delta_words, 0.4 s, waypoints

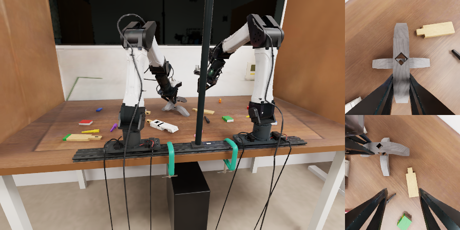R 167 233 1009, -40 87 30, 61 0 79, 63. L 1 298 1000, 31 85 43, 79 1 -61, 26. Camera 378, 0 36 93, 100 0 0

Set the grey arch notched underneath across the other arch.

R right 0 tipaway 0 close 1 L left 8 down 13 near 3 tipnear 2 ccw 1 close 12
